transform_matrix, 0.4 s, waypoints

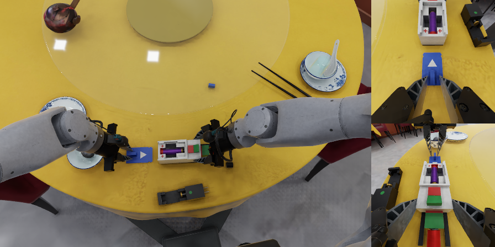R 339 -60 37, 10 68 -72, 99 -15 -1, 62. L 370 150 19, -8 -45 -89, -99 15 1, 25. Camera 104 19 856, 37 -7 -93, -19 -98 0
right matrix: 0.113 0.989 0.101 0.339 0.713 -0.151 0.685 -0.060 0.692 -0.006 -0.722 0.037; gripper: 0.062
left matrix: -0.134 -0.988 -0.077 0.370 -0.881 0.154 -0.447 0.150 0.453 0.008 -0.891 0.019; gripper: 0.025

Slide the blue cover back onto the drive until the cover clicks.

right matrix: 0.113 0.987 0.115 0.339 0.710 -0.161 0.686 -0.060 0.695 0.004 -0.719 0.037; gripper: 0.050
left matrix: -0.137 -0.988 -0.071 0.371 -0.878 0.155 -0.453 0.147 0.459 0.000 -0.888 0.015; gripper: 0.026
